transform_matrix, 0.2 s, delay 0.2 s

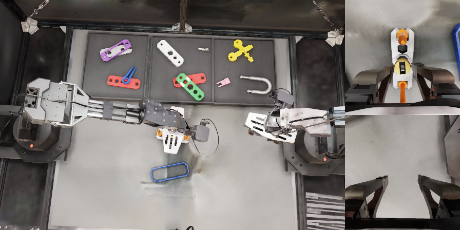R 12 -269 102, -1 0 -100, -32 -95 0, 49. L 13 17 33, 0 0 -100, -99 11 0, 27. Camera -164 10 1061, 23 1 -97, 5 -100 0
right matrix: 0.948 -0.319 -0.007 0.012 -0.319 -0.948 0.005 -0.269 -0.008 -0.002 -1.000 0.102; gripper: 0.049
left matrix: -0.109 -0.994 -0.005 0.013 -0.994 0.109 0.002 0.017 -0.001 0.005 -1.000 0.033; gripper: 0.027

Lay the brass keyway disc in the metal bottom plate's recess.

right matrix: 0.948 -0.319 -0.007 0.012 -0.319 -0.948 0.006 -0.269 -0.009 -0.003 -1.000 0.102
left matrix: -0.107 -0.994 -0.006 0.013 -0.994 0.107 0.002 0.015 -0.001 0.006 -1.000 0.025; gripper: 0.000
